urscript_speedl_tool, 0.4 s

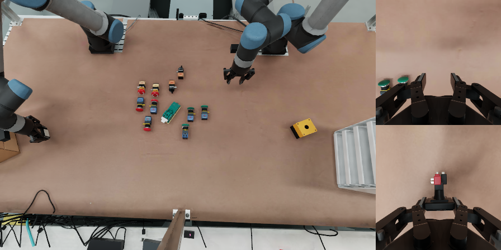R -738 878 248, 0 100 1, -41 -1 91, 48. L 213 767 472, 0 100 0, 100 0 -2, 47. Camera 937, -1 95 31, 100 2 0

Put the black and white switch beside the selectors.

speedl(in_tool([-0.001, -0.001, -0.017, 0.00, 0.00, 0.00]), a=5) # right
rq_move(232) # right
speedl(in_tool([0.000, 0.000, 0.000, 0.00, 0.00, 0.00]), a=5) # left
rq_move(114) # left
